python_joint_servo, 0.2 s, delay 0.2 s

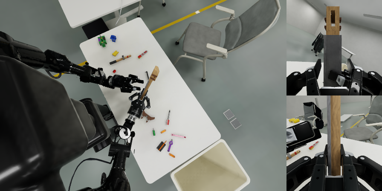R joints 16 -8 23 69 38 27 15, 371 15 195, 76 63 -15, 61 -78 -15, 21. L joints -7 7 -40 -66 -55 -34 29, 363 49 231, 75 -64 16, -63 -61 48, 61. Camera 280 -142 846, 11 21 -97, 89 -46 0
right.servo_j([0.282, -0.144, 0.396, 1.212, 0.662, 0.463, 0.260])
right.gripper.move(0.021)
left.servo_j([-0.129, 0.118, -0.701, -1.150, -0.959, -0.601, 0.501])
left.gripper.move(0.061)

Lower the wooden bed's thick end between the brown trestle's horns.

right.servo_j([0.289, -0.148, 0.388, 1.213, 0.664, 0.465, 0.264])
right.gripper.move(0.009)
left.servo_j([-0.141, 0.124, -0.690, -1.149, -0.962, -0.606, 0.491])
